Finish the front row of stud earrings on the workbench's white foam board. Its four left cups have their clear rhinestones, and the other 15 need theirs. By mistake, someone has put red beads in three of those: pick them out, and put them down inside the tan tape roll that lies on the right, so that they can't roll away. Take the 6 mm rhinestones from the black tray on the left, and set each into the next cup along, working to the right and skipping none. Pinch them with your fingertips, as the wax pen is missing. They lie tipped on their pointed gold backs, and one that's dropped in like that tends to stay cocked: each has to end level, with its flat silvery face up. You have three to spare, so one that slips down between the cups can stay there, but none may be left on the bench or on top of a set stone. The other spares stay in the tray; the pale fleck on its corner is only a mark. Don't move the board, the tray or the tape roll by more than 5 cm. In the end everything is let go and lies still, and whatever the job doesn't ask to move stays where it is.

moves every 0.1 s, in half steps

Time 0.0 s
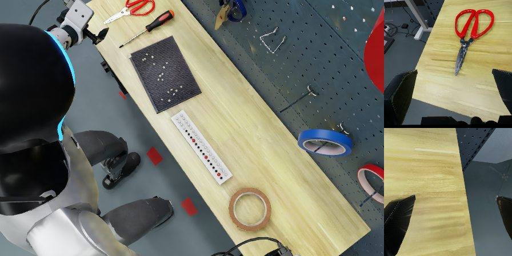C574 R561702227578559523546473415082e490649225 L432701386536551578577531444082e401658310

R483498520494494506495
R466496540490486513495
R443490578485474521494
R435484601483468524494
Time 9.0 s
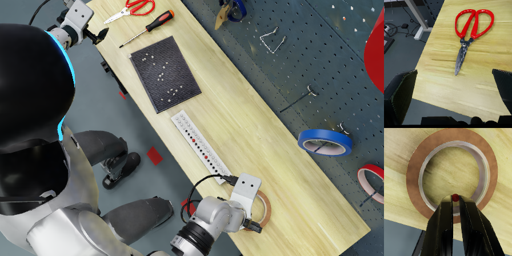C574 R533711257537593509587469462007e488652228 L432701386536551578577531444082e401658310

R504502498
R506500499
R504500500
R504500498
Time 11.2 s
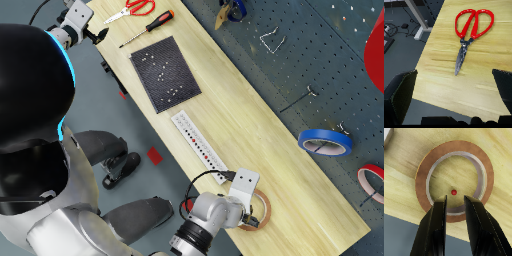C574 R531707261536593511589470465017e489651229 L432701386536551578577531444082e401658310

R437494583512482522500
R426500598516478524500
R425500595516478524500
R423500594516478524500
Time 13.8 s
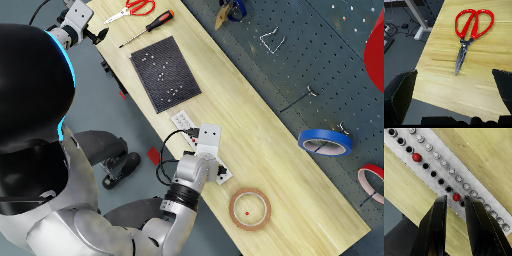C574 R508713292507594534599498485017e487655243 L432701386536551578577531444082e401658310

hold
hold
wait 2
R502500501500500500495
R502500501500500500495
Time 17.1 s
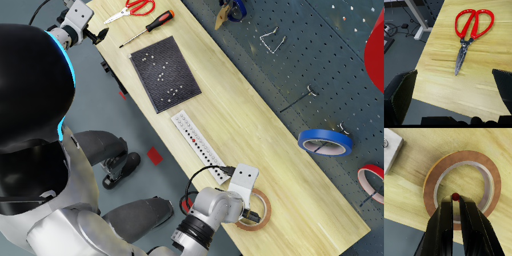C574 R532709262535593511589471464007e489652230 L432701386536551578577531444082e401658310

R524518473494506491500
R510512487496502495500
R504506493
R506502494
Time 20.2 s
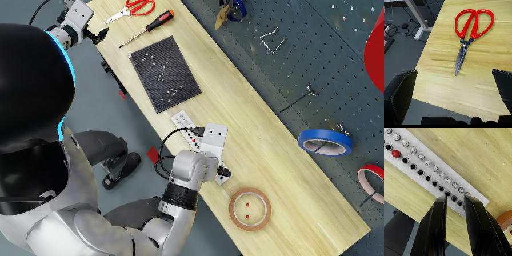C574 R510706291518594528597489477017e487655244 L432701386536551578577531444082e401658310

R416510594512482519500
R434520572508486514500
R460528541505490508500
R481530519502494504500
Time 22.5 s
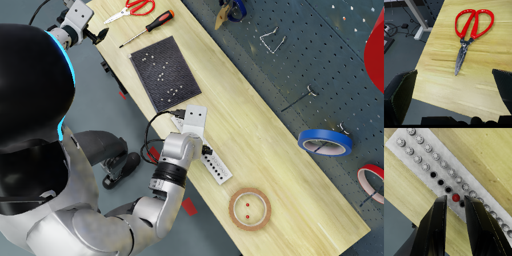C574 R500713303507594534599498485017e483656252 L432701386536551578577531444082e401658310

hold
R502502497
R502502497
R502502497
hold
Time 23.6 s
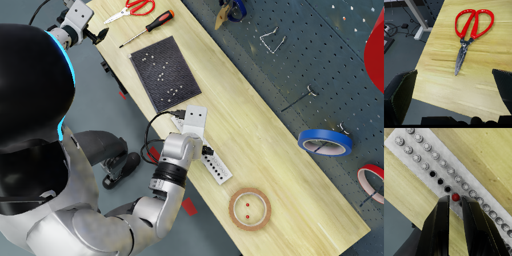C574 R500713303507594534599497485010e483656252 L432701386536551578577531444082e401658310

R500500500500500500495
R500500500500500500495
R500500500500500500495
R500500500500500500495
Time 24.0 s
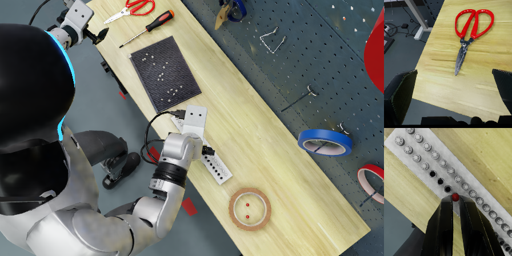C574 R500713303507594534599497485007e483656252 L432701386536551578577531444082e401658310

R500500500500500500495
R500490500500500500507
R500480500
R500482500
R500490500
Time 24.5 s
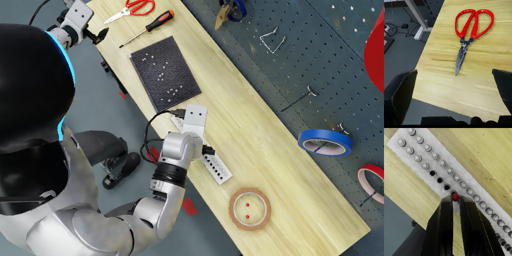C574 R500711303508594533599497485007e483656252 L432701386536551578577531444082e401658310

R501496503
hold
hold
R518484478498504496500
R537470455493508493500
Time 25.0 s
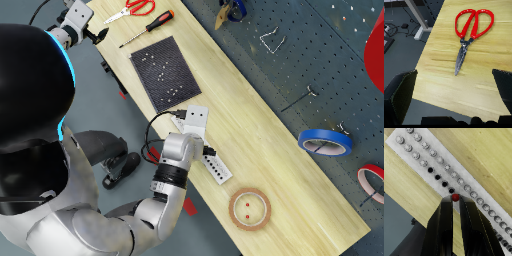C574 R502710300510594532599495484007e484656250 L432701386536551578577531444082e401658310

R562472423490516486500
R576486403486520484500
R583496392485522482500
R589496393488522478500
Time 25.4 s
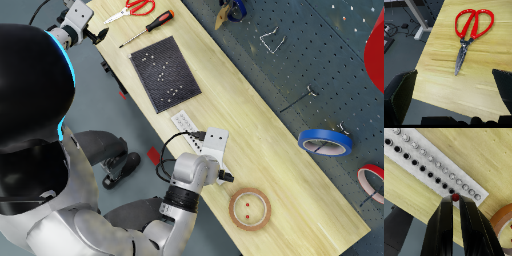C574 R515708283521595521595485474007e488655240 L432701386536551578577531444082e401658310

R593496391489522477500
R601494389487522475500
R588504406488518478500
R569518423492516483500
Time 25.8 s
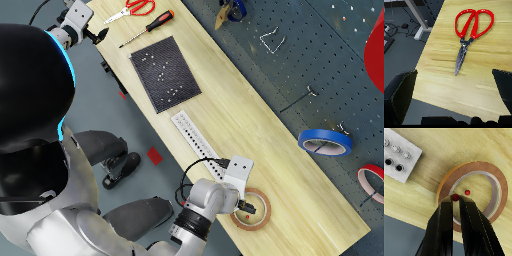C574 R529708266534593512590472466007e489652232 L432701386536551578577531444082e401658310

R542522451495510490500
R525518471495506492500
R514510485496504495500
R511502490
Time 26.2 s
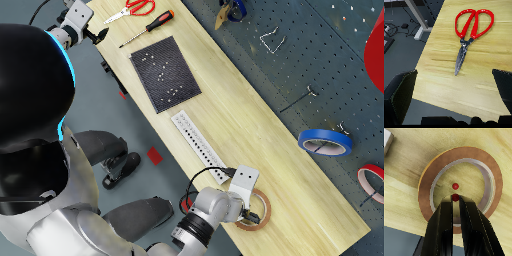C574 R532711262537593509588469464007e489652232 L432701386536551578577531444082e401658310

R510498492
R509498494
R509498494
R509498494
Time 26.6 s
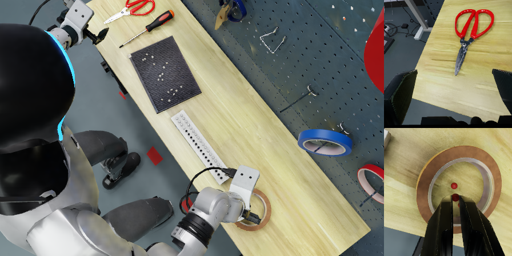C574 R533711261537592509587468463007e489652232 L432701386536551578577531444082e401658310

R506498494
R504498498
hold
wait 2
R501516498 L515502483500510519495
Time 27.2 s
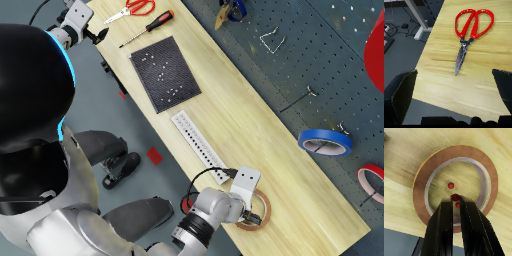C574 R533711261538592508587467463007e489652232 L432701386536552578576531444081e401658310

R501534498 L530504467500520535495
R500528500500498500514 L556508440497540562494
R500514500501498498510 L569508425494552578494
R502502501501498498505 L577510413491564586494
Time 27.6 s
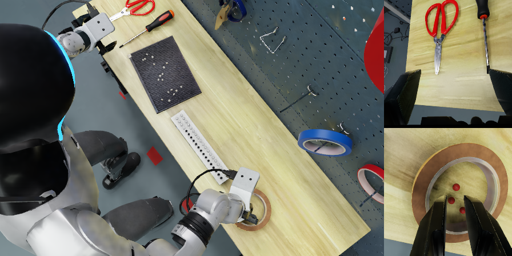C574 R533715261538592508587467463017e488653233 L443702376534566567546551427073e400656314

L574512410489568587494
L570508409485574582494
L563512405480576582494
L558510406477582575494
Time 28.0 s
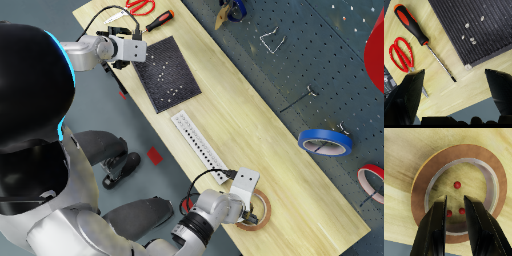C574 R534715261539592509587467463017e488653233 L459701361526585546482551416064e410650330

L553518399472584572494
R497472498 L550518404472588565494
R498442499 L547522405470590559494
R507416481518512497500 L547520412470594552494
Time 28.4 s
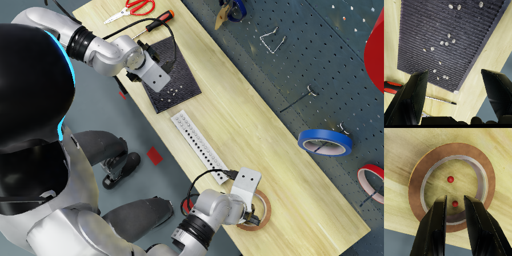C574 R534711260539592508587466464017e489652231 L470702347515596522432526432057e426642340

R517408461537526493500 L557514415469596542494
R534430434570542489500 L551528433474582531494
R558446421592552484500 L542546446477568521494
R564450422589548485500 L523544479489536510494
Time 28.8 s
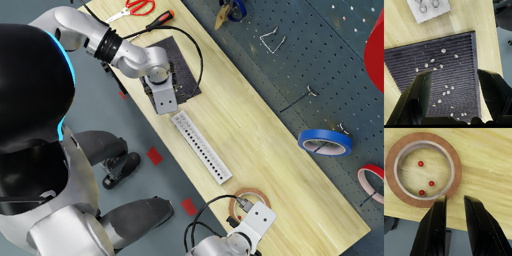C574 R538701246547583530573483433017e479651217 L480708331499600499403499476048e440640339

R563442433577540486500 L513532501498514503494
R537458462545522492500 L510514511503502499494
R519476481522512495500 L511504509504500498494
R505490496508504498500 L512496507502500497494
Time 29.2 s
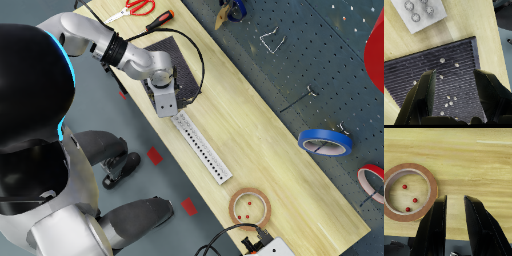C574 R544695240555572543563498422017e477650214 L479712331497600498402497480039e442642337

R504492498 L512494507502500497494
R501496498 L512494507502500497494
L512494507502500497494
L510494506502500497494
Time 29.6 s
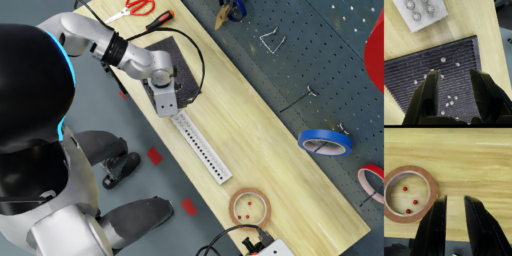C574 R544695240556571543562499422017e477650214 L480712331498600498402497480031e442642337

L510494504502500497494
L506496501501500498494
L504498500501500498494
L503500499500500500494
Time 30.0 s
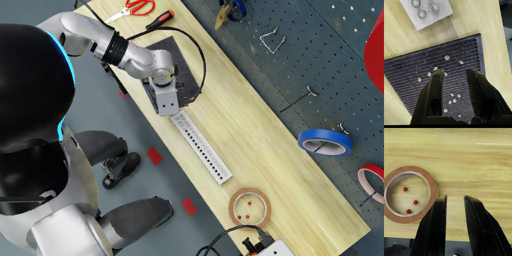C574 R544695240556571544562500421017e476650214 L481711332499600499402499480023e442642337

L500500500500500500494
L500500500500500500494
L500500500500500500494
L499500502500500500494
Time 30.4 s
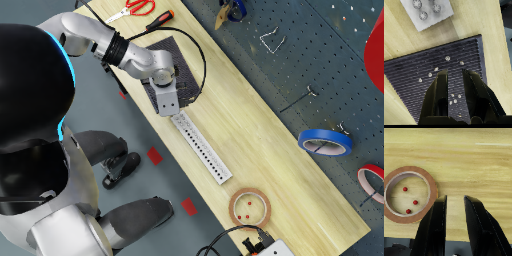C574 R544695240556571544562500421017e476650214 L481711332499600499402499480014e442642337

L500500500500500500495
hold
hold
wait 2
L503504499502496497500
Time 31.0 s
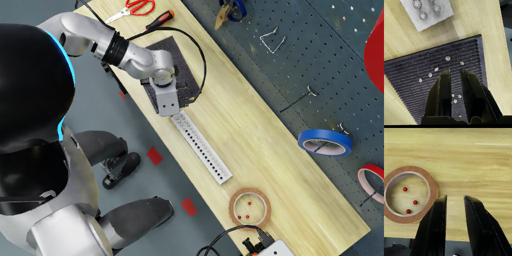C574 R544695240556571544562500421017e476650214 L481711332499600499402499480011e442642337

L507510500502492492500
L510514499504490490500
L512514496504492490500
L508520498501494494500
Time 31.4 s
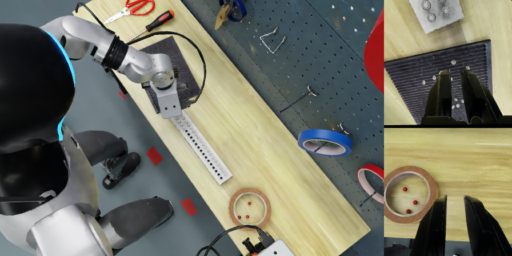C574 R544695240556571544562500421017e476650214 L483713331504600501403504475011e442644336

L503526499
L500520500
L498510499
L498504499
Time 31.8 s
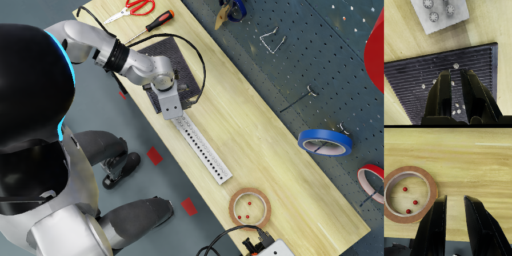C574 R544695240556571544562500421017e477650214 L483716332505600501404505474011e442645335

L498504496
L497504498
L498502496
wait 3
L499506497
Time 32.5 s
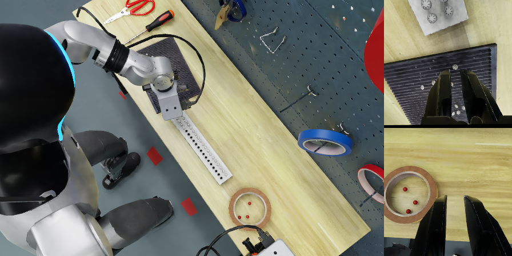C574 R544695240556571544562500421017e477650214 L483716331505600501404505474011e442645335

L499512497
L501516498
L498512503
L498506503
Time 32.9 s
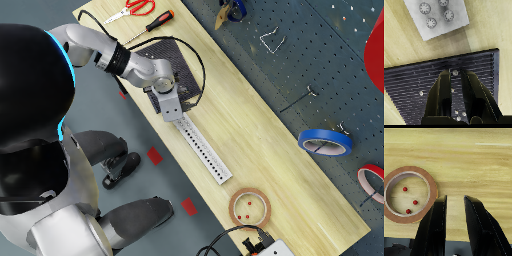C574 R544695240556571544562500421017e477650214 L483718331505600500404505474011e443646334

L497502501
L499502502
hold
L498502503
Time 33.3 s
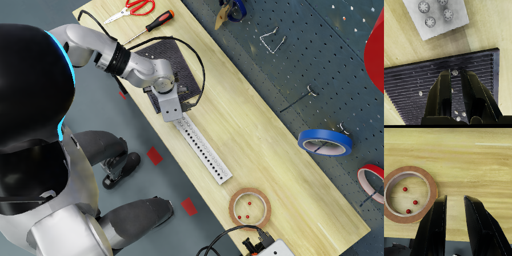C574 R544695240556571544562500421017e476650214 L483718331505600501404505474011e443646334

L498502503
hold
L498500503
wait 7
L500500500500500500495
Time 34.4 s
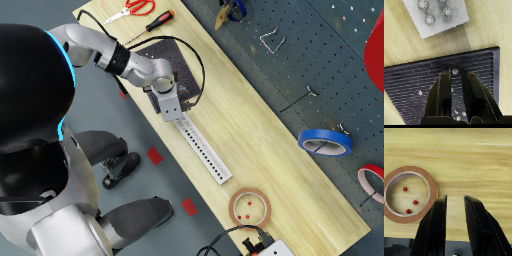C574 R544695240556571544562500421017e477650214 L483718331505600501404505474009e443646334

L500500500500500500495
L499500502500500500495
hold
hold
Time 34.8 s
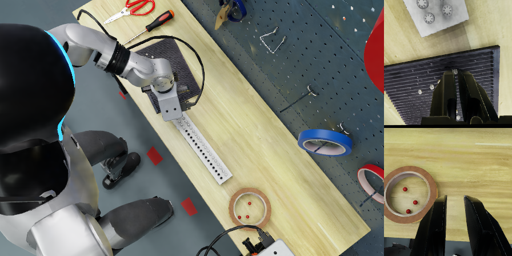C574 R544695240556571544562500421017e477650214 L483718332505600501404505474005e442646334

hold
L501500498500500500507
L501486498
L501472498
L506452487493482489500
L513438471484464476500
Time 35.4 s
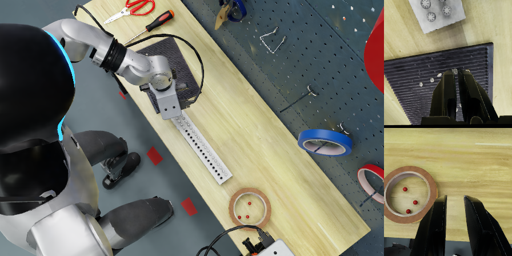C574 R544695240556571544562500421017e477650214 L482713331508600500405508469005e439646335

L519454450468438461500
L528474432452422452500
L532486433439412451500
L539482437433412449500
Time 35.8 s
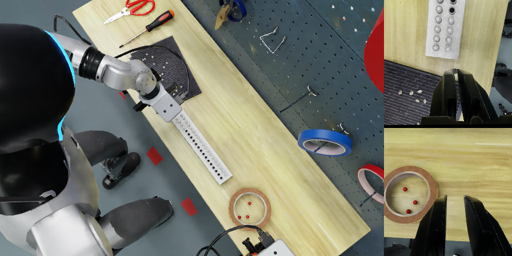C574 R544695240556571544562500421017e477650214 L483712320531594484427513433005e428651333

L538484453441430459500
L535486465450444467500
L527488484470470479500
L513492494485486491500
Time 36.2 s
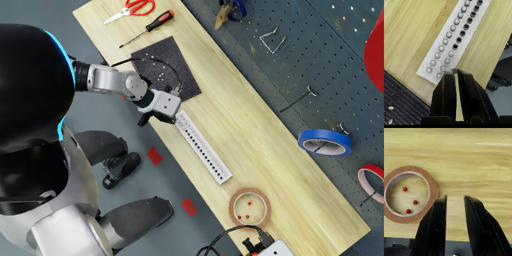C574 R544695240556571544562500421017e477650214 L488710313556578474458500409005e420658324

L508494498495496497500
L503496495
L501496494
L502496492
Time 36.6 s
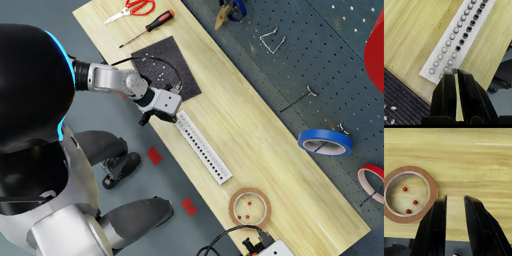C574 R544695240556571544562500421017e476650214 L489710314557578474460499409005e420658324

L502498492
L500500496
hold
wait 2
L514506490
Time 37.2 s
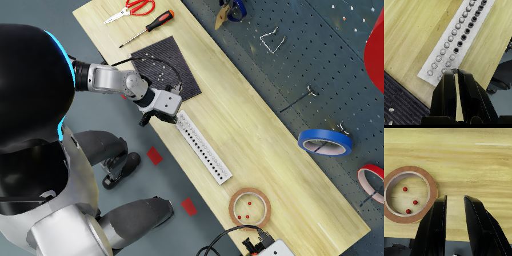C574 R544695240556571544562500421017e476650214 L489710313558577473460498408005e421658324

L528512482
L535518477
L533524480
L520518491
